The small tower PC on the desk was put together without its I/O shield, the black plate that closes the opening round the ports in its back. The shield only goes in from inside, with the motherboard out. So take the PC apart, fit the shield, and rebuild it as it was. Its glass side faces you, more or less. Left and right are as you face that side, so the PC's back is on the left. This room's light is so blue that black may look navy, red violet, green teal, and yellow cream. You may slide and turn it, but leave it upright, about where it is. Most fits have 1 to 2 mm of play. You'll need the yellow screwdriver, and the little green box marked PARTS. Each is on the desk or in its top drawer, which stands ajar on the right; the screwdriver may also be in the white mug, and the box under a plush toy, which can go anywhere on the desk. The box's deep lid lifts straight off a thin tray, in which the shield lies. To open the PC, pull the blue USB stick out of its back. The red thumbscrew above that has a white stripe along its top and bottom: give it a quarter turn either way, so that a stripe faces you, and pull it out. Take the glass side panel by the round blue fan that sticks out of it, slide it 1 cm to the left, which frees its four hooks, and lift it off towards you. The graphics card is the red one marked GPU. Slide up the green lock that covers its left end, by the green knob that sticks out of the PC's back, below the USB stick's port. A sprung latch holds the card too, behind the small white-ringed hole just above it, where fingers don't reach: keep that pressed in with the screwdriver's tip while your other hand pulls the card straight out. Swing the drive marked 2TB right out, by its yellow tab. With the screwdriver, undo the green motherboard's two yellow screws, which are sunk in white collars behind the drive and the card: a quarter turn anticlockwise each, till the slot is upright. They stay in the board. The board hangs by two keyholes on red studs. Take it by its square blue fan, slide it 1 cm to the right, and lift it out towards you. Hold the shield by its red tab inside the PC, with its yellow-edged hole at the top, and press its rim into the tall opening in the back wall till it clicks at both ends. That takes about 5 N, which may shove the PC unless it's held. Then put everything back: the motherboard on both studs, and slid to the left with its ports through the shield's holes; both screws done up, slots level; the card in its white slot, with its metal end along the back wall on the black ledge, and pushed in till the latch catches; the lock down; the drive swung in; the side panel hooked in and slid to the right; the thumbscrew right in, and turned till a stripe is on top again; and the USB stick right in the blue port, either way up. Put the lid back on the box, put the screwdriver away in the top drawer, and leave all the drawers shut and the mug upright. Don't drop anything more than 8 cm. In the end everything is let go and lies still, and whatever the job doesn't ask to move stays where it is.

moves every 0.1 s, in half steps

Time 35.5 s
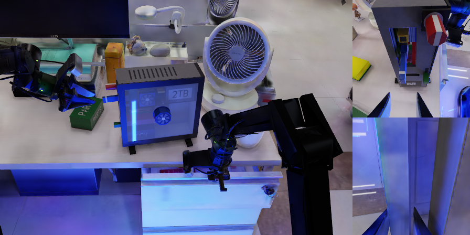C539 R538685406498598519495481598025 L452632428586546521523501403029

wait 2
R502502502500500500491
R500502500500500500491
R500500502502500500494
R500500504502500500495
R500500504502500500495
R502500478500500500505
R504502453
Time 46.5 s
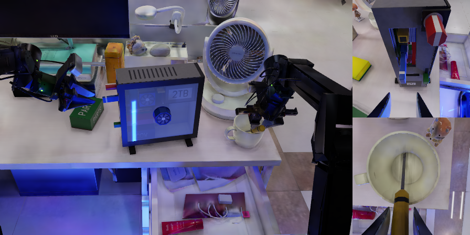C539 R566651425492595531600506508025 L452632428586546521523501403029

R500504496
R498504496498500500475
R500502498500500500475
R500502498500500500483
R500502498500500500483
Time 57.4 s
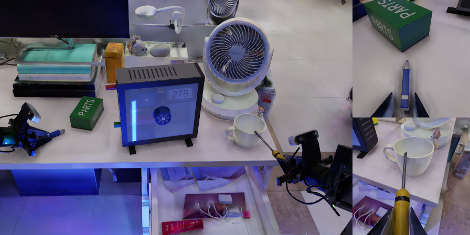C539 R577653399461541582590500543018 L414672432569547555561502421023

L506494497
L504494500
L504494500
L497464492502502500500
L491432487504502500500
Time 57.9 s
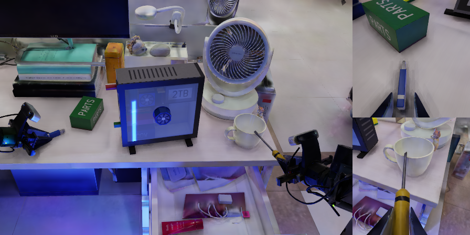C539 R577653399461541582590500543018 L414670430570547554561499421023

L507422487521506506500
L525430490533508513500
L541442492539512514500
L542444500544512516500
L538444500546510518500
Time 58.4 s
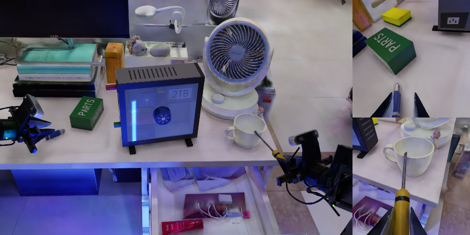C539 R577653399461541582590500543018 L420658427569542560556522420023

L538444498546510518500
L536444499544510518500
L536446499544510518500
L538444498544508518500
L538444498544508520500
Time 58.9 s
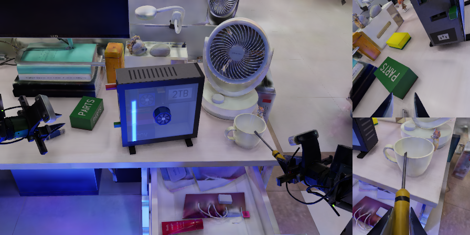C539 R577653399461541582590500543018 L430648425568532566545552428023

L538442498546508520506
L538444496544510518506
L538444496544510518509
L538444496544508518506
L540444494544508518500
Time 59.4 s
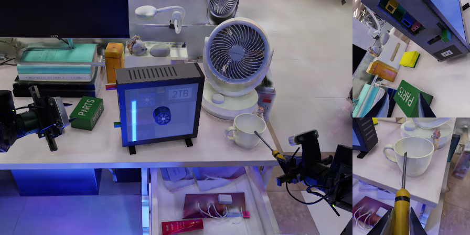C539 R577653399461541582590500543018 L439638423569521569532576444034

L538444495546508520500
L537444493546508520500
L539444492544508518500
L539444492544508518500
L539444492544508518500
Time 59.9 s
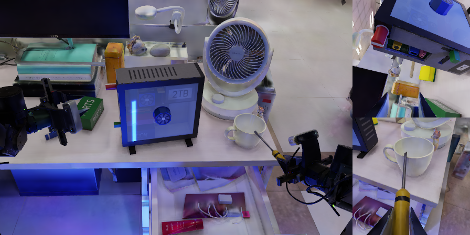C539 R577653399461541582590500543018 L449628421572511568517593468034

L539444492544508518500
L539444492544508518500
L537446491544508518500
L537444491544508518500
L524456496533504511500
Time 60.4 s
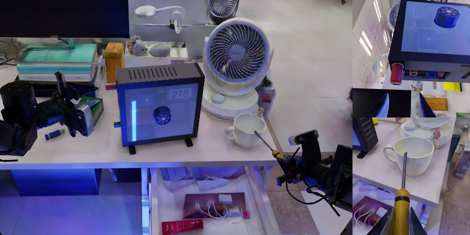C539 R577653399461541582590500543018 L458619419576502565503600494034

L508472499518502504500
L500482502510500501500
L500486502508500501500
L500486502508500501500
L498484502506500499500
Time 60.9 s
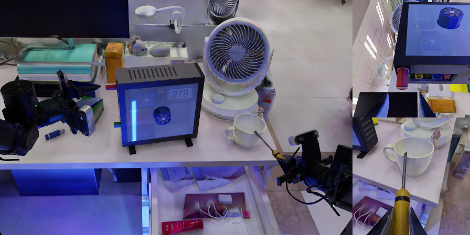C539 R577653399461541582590500543018 L459618419577500564501600498034

L500488502
L500492500
L500494500
hold
hold
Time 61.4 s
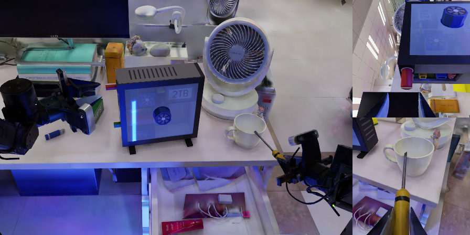C539 R577653399461541582590500543018 L459617419577499564501600500034

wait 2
L513500513500500502500
L526500522
L522506518
L518510516496500504500
L518508516
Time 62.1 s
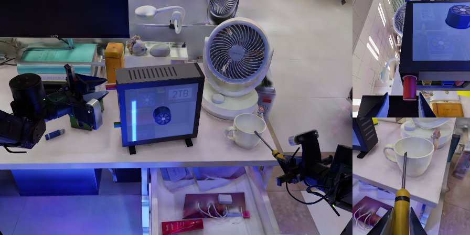C539 R577653399461541582590500543018 L463615422577499564501600501034

L517510514
L513510513
L511508511
L507508505
L502508502
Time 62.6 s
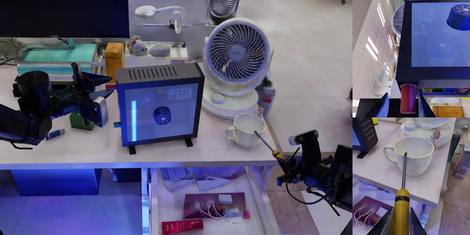C539 R577653399461541582590500543018 L466616424577500564500600500034

L500508502498500502488
L500508502498500502488
L500506502498500502493
L500504502
L500504500
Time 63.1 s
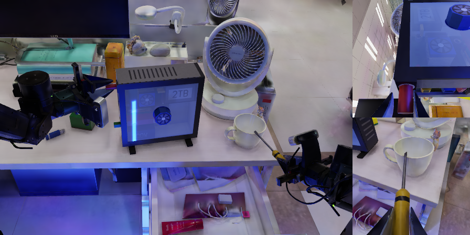C539 R577653399461541582590500543018 L466616424577501564499600500023

hold
L500502500500500502477
L500502500500500502477
L500496500502500500485
L500496500502500500485
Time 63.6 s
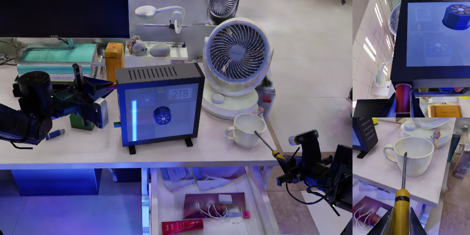C539 R577653399461541582590500543018 L466617425577502564498600499015

L500496500502500500485
L500498500484500496490
L502498500469500493490
L502502500457500490490
L502500500455500490490
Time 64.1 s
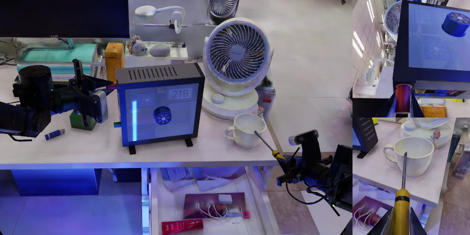C539 R577653399461541582590500543018 L466617424577511562502598481015

L500500498455500488490
L500502498455500488490
L500500500455500488490
L500500498455500490490
L500500498455498490490
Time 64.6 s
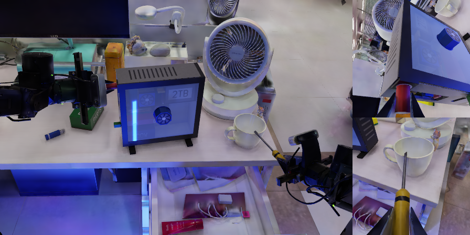C539 R577653399461541582590500543018 L466618424579526556509585448015

L500500498455500490490
L502500498455500488490
L502500498457500488490
L502500498457500488490
L502500498457500488490
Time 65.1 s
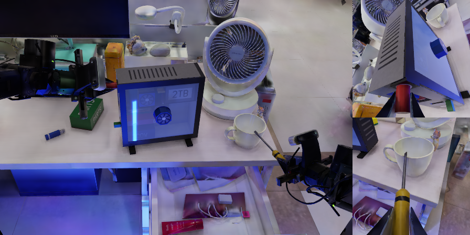C539 R577653399461541582590500543018 L466618424581538546515561422015

L502498498455500490490
L502498498455500490490
L500498498457500488490
L502498498457500488490
L502498498457500488490
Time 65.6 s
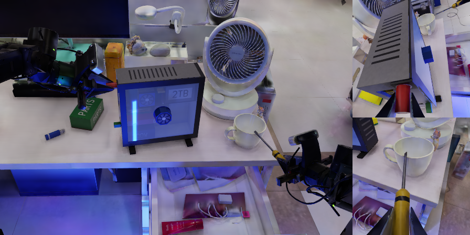C539 R577653399461541582590500543018 L466618423584545531519529406015

L502498498457500488490
L502496498457502488490
L502496498457502488490
L498496496473500492490
L494496497489500495490
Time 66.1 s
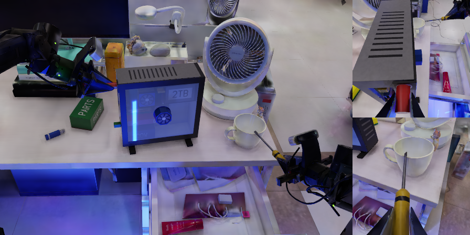C539 R577653399461541582590500543018 L466618423586547518520501402015

L492496497
L490496497
L492496497
L496496498
hold
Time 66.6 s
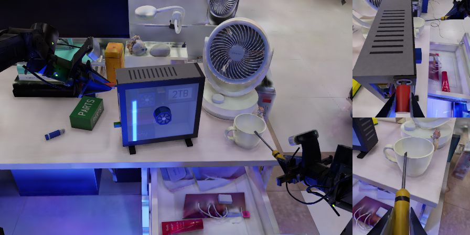C539 R577653399461541582590500543018 L465618422586547518520499402015

L498496498
hold
hold
hold
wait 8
L490498497
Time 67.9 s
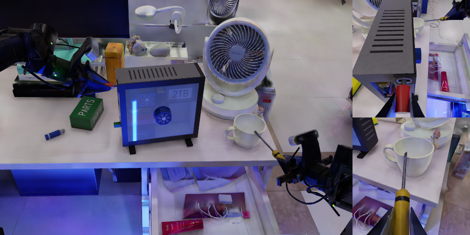C539 R577653399461541582590500543018 L464618422587547517520499402015

L477500492502500496490
L451508488
L432518484500498498490
L436524480
L450546483496494502490
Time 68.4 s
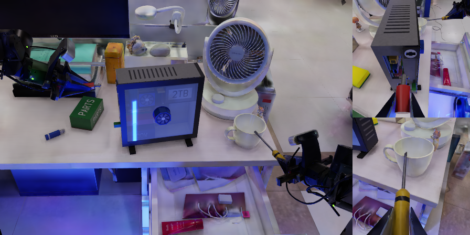C539 R577653399461541582590500543018 L451619421588543521523501403015

L461566490494488503490
L460576498496484504490
L458570506499482506490
L458572506499482506490
L458576506497482506490
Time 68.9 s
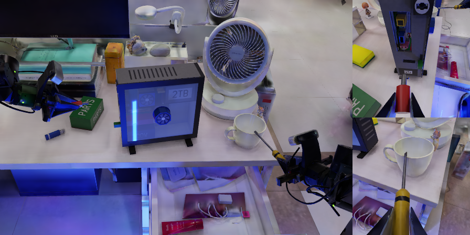C539 R577653399461541582590500543018 L442634421585542531534501406015

L472552503497488506490
L472554503495486507490
L468568501494484505490
L458584502492480505490
L470560503494486505490
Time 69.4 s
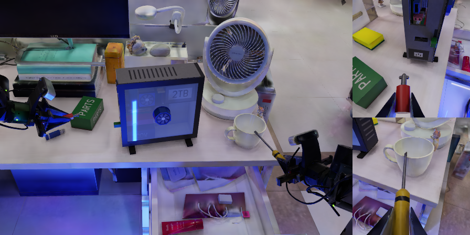C539 R577653399461541582590500543018 L434645422581542540544501410015

L472556503495486507490
L466566503494484505490
L458582504492480505490
L472558501492486505490
L476552502494488505490
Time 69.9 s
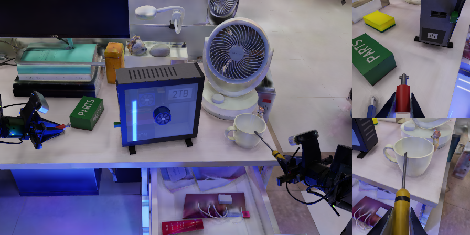C539 R577653399461541582590500543018 L427656423577542548552502415016

L476556500494486505490
L474562498492486505490
L476554500492488505490
L482544500494490505490
L489540495492492505490
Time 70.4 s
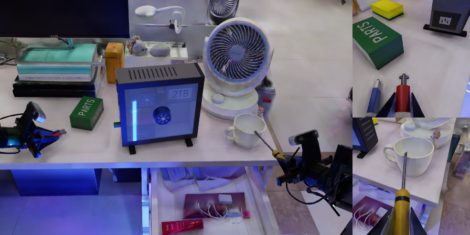C539 R577653399461541582590500543018 L423665424573542553558502418016

L495538494492494505490
L497536494492496503490
L497536494492496503490
L497534494492496503490
L499532494492496503490
